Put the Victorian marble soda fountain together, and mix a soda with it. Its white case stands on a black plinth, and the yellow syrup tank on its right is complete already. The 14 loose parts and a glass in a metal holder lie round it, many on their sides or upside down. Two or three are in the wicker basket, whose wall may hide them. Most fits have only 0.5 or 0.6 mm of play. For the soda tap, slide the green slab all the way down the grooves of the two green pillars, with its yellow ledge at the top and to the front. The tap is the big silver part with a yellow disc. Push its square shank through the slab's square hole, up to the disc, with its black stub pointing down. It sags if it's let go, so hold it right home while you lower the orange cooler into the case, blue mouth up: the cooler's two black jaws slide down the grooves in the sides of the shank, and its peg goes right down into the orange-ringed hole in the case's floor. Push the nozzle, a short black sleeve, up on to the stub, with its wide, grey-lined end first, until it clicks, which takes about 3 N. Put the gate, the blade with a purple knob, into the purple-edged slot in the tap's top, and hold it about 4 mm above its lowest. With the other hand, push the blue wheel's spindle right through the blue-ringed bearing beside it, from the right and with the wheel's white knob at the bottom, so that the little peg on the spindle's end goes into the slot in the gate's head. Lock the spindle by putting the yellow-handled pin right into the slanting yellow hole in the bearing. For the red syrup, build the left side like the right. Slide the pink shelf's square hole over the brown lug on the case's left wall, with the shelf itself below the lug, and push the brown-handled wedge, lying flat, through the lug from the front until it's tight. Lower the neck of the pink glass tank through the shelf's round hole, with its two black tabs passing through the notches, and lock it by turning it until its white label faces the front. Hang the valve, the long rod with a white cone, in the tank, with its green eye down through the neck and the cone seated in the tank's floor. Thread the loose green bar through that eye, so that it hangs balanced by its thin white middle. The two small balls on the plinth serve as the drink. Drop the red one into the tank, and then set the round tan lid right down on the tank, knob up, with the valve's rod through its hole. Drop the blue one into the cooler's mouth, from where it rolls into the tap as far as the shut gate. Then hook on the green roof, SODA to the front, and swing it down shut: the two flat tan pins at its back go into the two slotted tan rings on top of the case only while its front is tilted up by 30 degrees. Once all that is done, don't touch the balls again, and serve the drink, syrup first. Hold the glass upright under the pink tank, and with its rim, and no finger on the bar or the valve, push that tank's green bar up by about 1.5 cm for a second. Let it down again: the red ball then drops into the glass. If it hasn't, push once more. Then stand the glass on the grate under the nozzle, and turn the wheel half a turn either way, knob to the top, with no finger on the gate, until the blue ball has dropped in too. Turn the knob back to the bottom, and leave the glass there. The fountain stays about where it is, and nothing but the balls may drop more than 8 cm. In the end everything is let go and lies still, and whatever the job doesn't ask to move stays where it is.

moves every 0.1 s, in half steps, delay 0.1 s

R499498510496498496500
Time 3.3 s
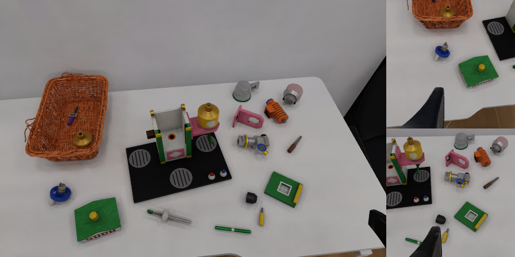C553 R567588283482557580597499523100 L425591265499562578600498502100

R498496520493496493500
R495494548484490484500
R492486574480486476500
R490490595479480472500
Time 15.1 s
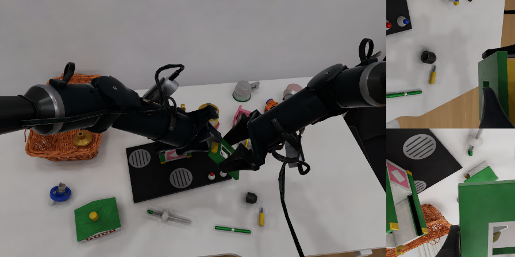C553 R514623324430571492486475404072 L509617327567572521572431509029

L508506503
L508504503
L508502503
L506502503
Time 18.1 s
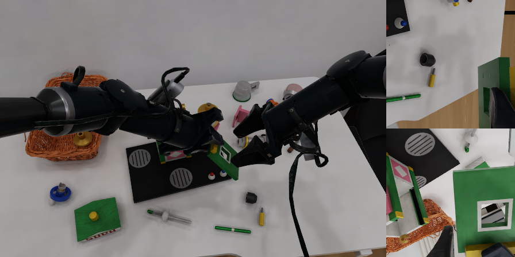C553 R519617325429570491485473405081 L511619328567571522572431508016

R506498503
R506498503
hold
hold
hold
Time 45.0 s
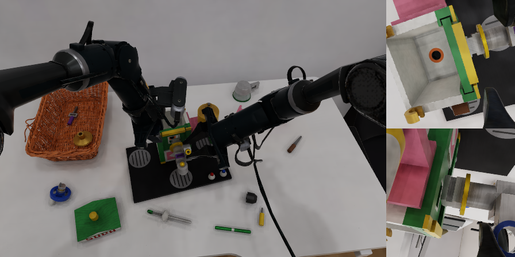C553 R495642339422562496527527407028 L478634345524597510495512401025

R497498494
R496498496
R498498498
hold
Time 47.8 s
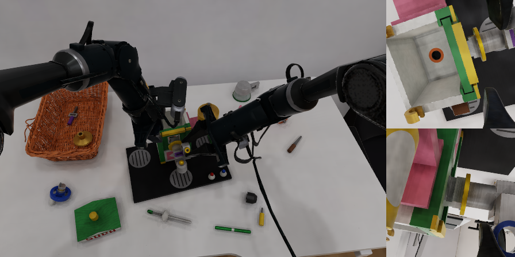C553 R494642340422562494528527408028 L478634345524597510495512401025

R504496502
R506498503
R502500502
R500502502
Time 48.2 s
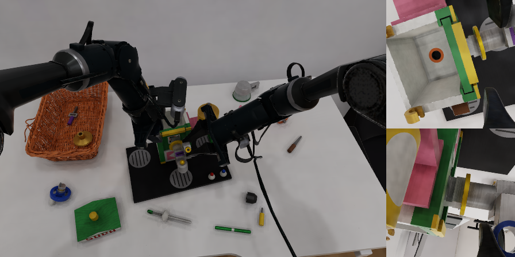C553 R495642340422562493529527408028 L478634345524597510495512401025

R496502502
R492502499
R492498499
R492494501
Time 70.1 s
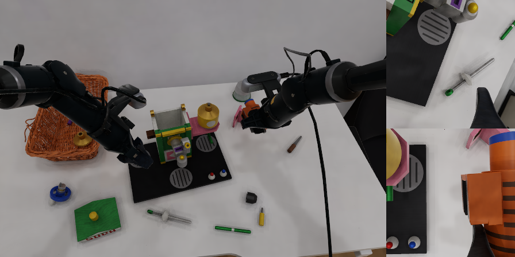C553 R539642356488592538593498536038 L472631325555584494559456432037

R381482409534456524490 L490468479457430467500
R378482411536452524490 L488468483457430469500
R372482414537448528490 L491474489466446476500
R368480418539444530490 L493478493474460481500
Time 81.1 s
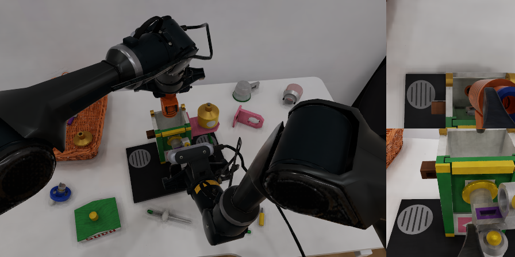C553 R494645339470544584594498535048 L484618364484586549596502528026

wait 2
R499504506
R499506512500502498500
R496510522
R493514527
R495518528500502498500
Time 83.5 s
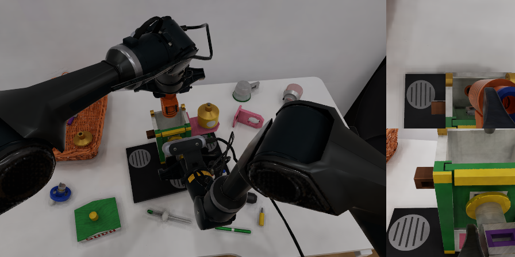C553 R492650346471544585594496534048 L484618364484586549596502527026

hold
R500500500500500500460
R500500500500500500460
R500500500500500500464
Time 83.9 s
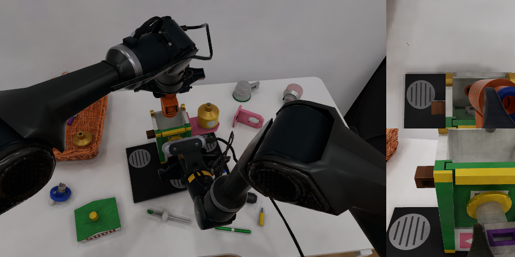C553 R492650346471544585594496534038 L484618364484586549596502527026

R500500500500500500464
R500500500500500500464
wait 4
R500500500498502500490
R498498500496504500490
R496498502492508497490
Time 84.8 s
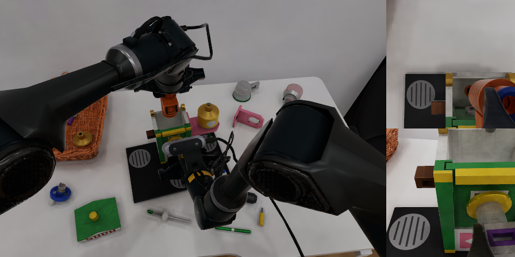C553 R491650346471544585594496534038 L484618364484586549596502527026

R494498503488512497490
R494498503488512497490
R496498502488510497490
R498498502492506497490
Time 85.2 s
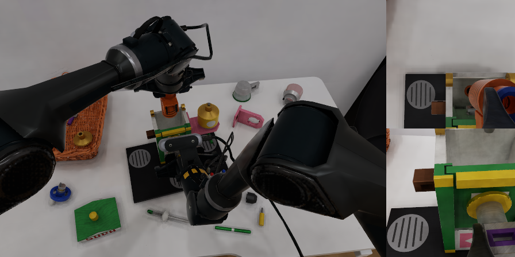C553 R491649346477548585596496528038 L484618364484586549596502528026

R498500502494502499490
hold
hold
hold
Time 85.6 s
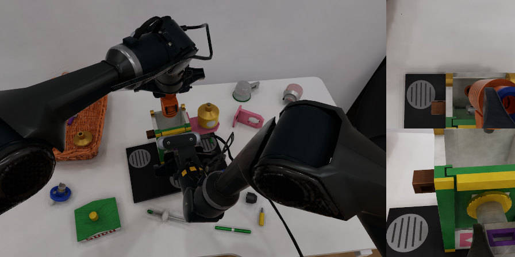C553 R491649346479550584596496527038 L484618364484586549596502528026

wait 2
L500506500
L500514502
L498530502498500500490
L498546502
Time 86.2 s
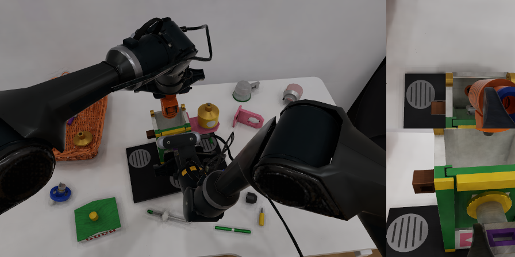C553 R491649346479550584596496527038 L484619364485586549596501528026

L498560500496502500490
L500564500
L500554498
L502546498496502502490
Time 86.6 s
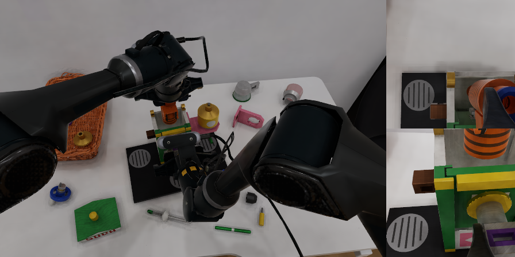C553 R491649346479550584596496527038 L484626364486586549596501527026

L500540500
L500538500
L500536500
L500534498
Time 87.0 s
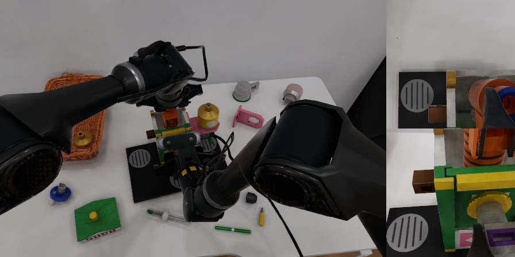C553 R491649346479550584596496527038 L484630364486587548596501526026

L500532498
L498532498
L498528498
L500526498
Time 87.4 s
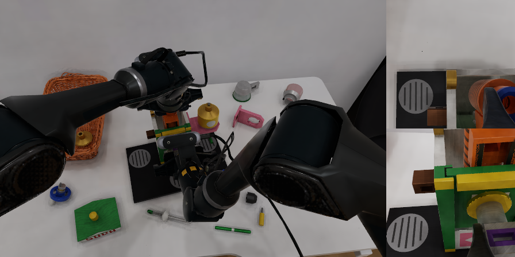C553 R491649346479550584596496527038 L484633364486587548596501526026

L500520498
L500516498
L498514498
L498514498
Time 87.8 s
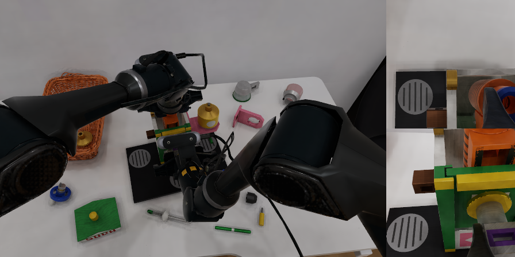C553 R491649346479550584596496527038 L484635364486587548596501526026

L498514498
L500512498
L500508498
hold
hold
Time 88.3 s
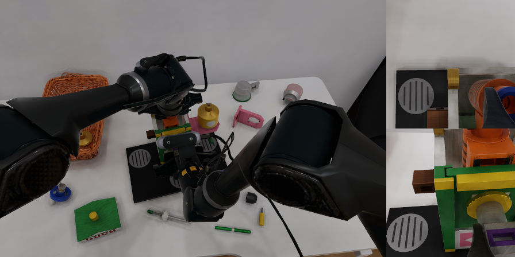C553 R491649346479550584596496527038 L483636364485587547596502526026

hold
L502502500502500500490
L504506498506500499490
L504508498
L506506499
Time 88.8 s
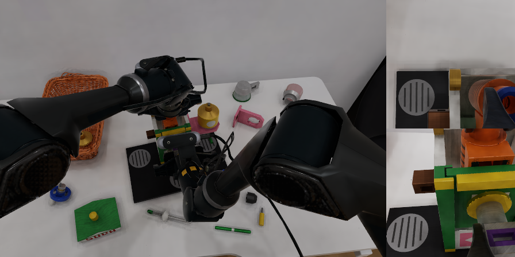C553 R491649346479550584596496527038 L483638364485586548596502527026

L508500499
L506502497
L506504497
L505508494
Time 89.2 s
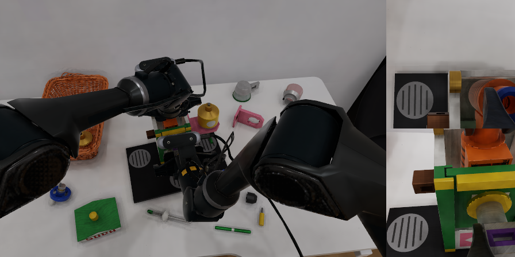C553 R491649347479550584596496527038 L483638364485586550596501527026

L505506494
L505506494
L505506494
L505506494
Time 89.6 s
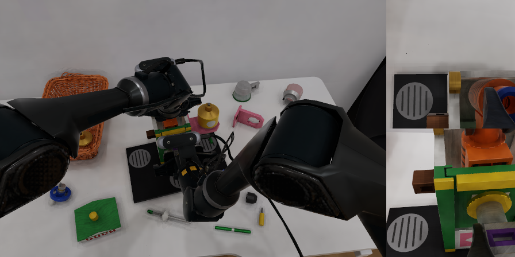C553 R491649347479550584596496527038 L483638364486585550596501527026

L505506494
L505506494
L505506494
L505506494
L504506496
L504506496
L504504496
L502504496
L502504496
L502504496
L502504496
L502504496
L502504496
L502504498
hold
L502502498
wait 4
L500496500
L500492502496500500490
L500486500
L502480498
L496480502
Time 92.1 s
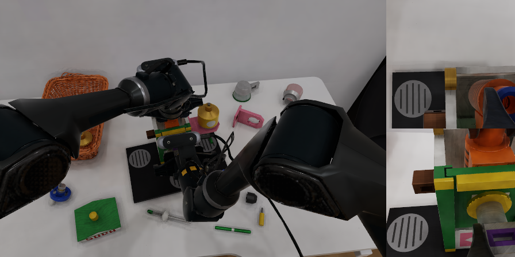C553 R491649346479550584596496527038 L484638364486586549597501525026

L496480502
L498480504
L498480504
L498480504
L498480504
L498480504
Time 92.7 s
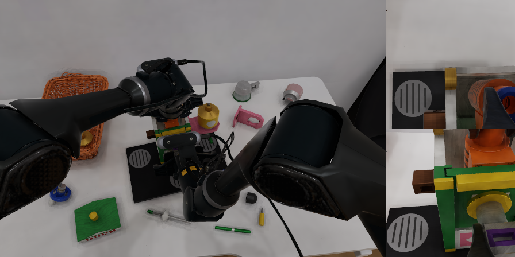C553 R491649346479550584596496527038 L484638364486586549597501526026

L498482504
L498484502
L498486502
L498488502
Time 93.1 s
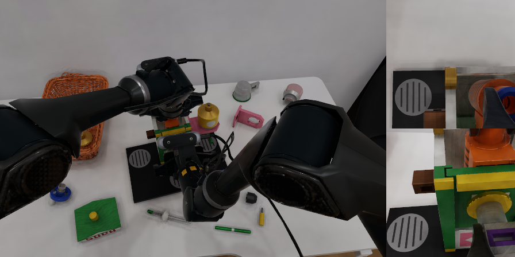C553 R491649346479550584596496527038 L484638364486586548597501526026

L498490502
L498494502
hold
hold
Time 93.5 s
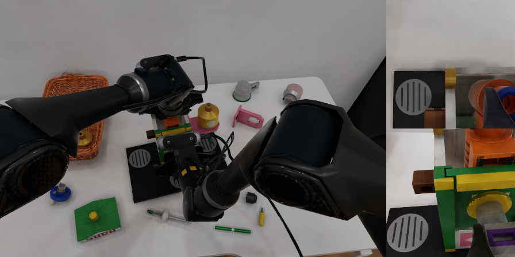C553 R491649346479550584596496527038 L484636364486586549596501526026

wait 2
L498504500502502502490
L498508498504502502490
L498508496
L498508496
L498510498
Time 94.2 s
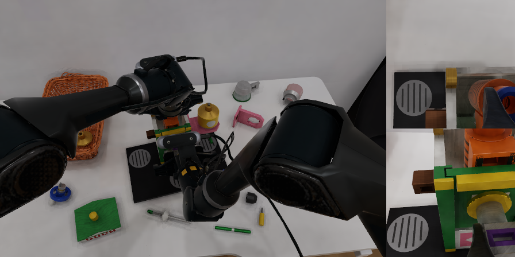C553 R491649346479550584596496527038 L484636363486586550597501526026

L498510498
L498510498
L498508498
L498508498
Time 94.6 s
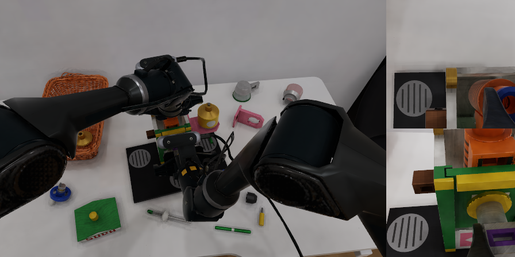C553 R491649346479550584596496527038 L484636363486585550597501526026

L500506498
L500506498
L500506498
L500504498
L500504498
L500504498
L500504498
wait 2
L500498500498498500490
L500494500496498500490
L500494500
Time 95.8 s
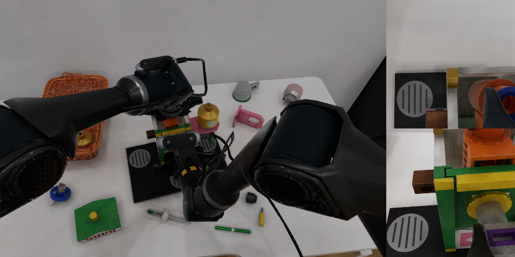C553 R491649346479550584596496527038 L484636363486585550597501526026

L500492502
L500494502
L500494500
L500492500
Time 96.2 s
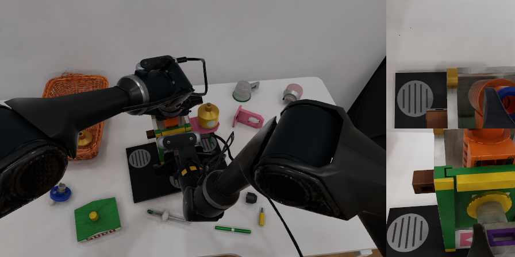C553 R491649346479550584596496527038 L484636363486586550597501526026

L500494502
L500494500
L500494500
L500494500
L500494500
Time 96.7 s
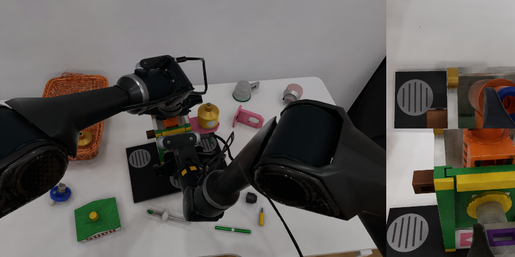C553 R491649346479550584596496527038 L484636363486586549597501526026

L500506502
L500518502
L500516500
L498516500
L500516496
L501518494
L503518494
L505518494
L504516498
L504516500
L502518502
L500516504
L498514502
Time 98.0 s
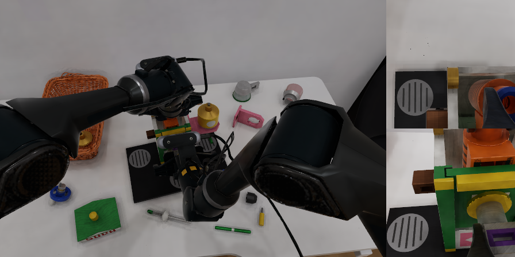C553 R491649346479550584596496527038 L484637363485586549596501526026

L498516500
L498516496
L501516492
L503516494
L507516495
L506514499
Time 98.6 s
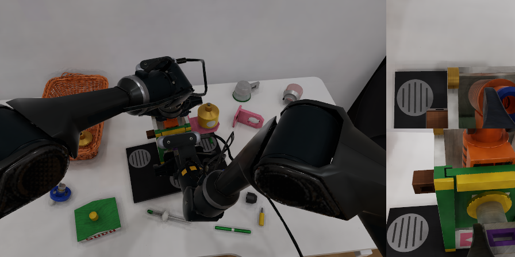C553 R491649346479550584596496527038 L484637363485586549596501526026

L506514503
L504516504
L500514504
L500512500
L502514496
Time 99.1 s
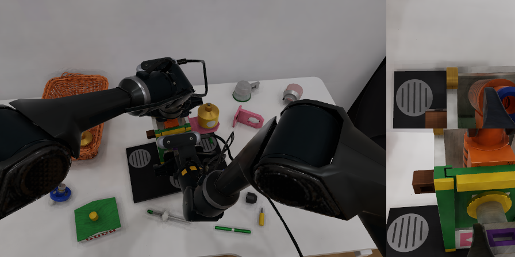C553 R491649346479550584596496527038 L484638364485586549596502526026

L502514498
L502514498
L500514496
L500514496
L500514496
L500514496
L500512496
L502510496
L502508498
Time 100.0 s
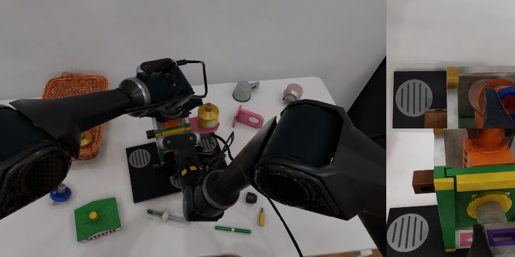C553 R491649346479550584596497527038 L484638363485586549596501526026

L500508498
L500506498
L500506498
L500504498
L500504498
L500504498
L498506500
L498510500
L498518500
L498522502
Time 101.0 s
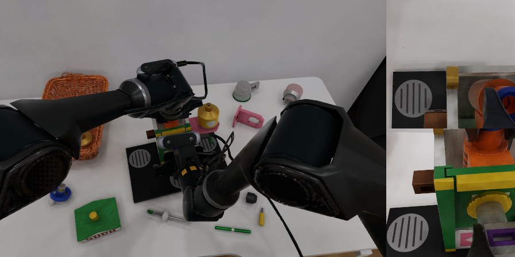C553 R491649346479550584596497527038 L484639363486586550596501526026

L498524500496500500490
L498520498
L500516498
L500516500
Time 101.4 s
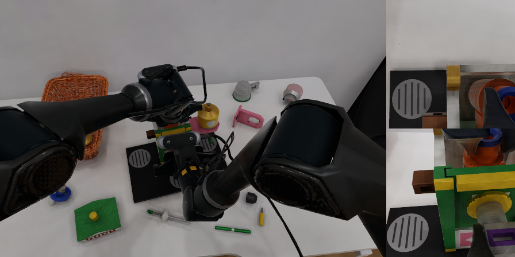C553 R491649347479551584596497527038 L484643364486586549597501526026

L500516498
L500516498
L500510498
L500506498
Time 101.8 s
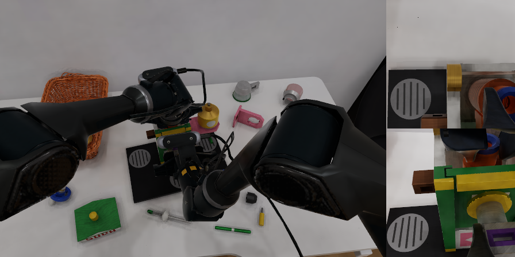C553 R491649347479551584596497527038 L484644363486586548596501526026

L500508498
L500506498
L500506498
L500506498
L500506498
L500506498
L500506498
L500508498
L498508498
L498506498
L500506498
L498512496
L498512496
L498512496
L498512496
L498512496
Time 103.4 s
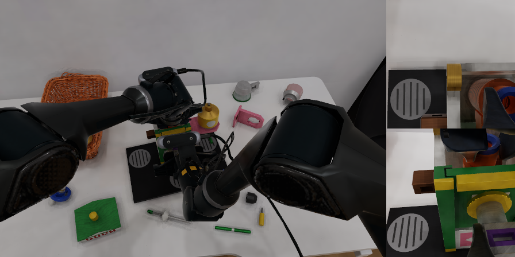C553 R491649347479551584596497527038 L484644363486586549596501526026

L498514496
L496514496
L498514496
L500500500
L500500500500500500490
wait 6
R500500498 L498500500
R500498496 L498498502
R500498496 L498498502
R500498496 L496498502
R500498496500500500514 L498498502500500500514
R500498496500500500510 L498498502500500500510
R500498498500500500508 L498498502500500500508
R502496500 L493488511
R502496500 L493490511
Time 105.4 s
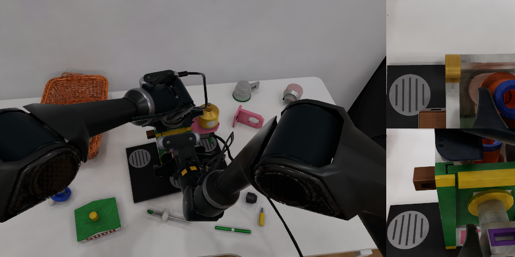C553 R491650346478552583596496527048 L484646362486587548597502526035

R502496500 L493490511
R505490490 L496480504
R508486481 L498470496
R508484477 L501466492
R504488482 L501468494
R501488486 L502466496
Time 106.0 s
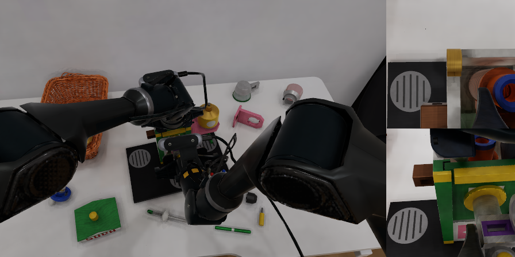C553 R492648344479552583596496527048 L484645361486587547597501526035

R501490486 L502466496
R504488484 L501464494
R504488484 L503464494
R504488484 L503464494
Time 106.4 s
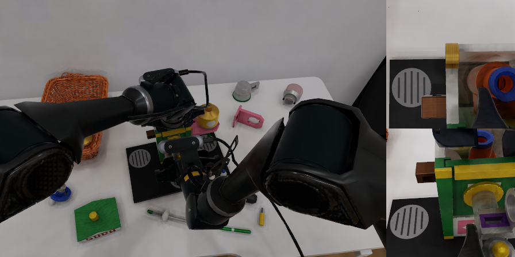C553 R492647341479552583596496527048 L485642360486587547597501526035

R501490486 L500468496
R501492492 L500474500
R500496496 L498478502
L500480504
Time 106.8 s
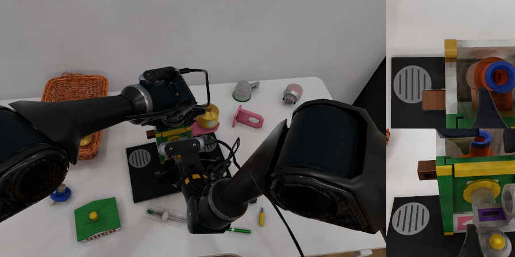C553 R493646340479552583596496527048 L485640359486587547597501526035

L500480504
R500496498 L500480504
L500482504
L500486504
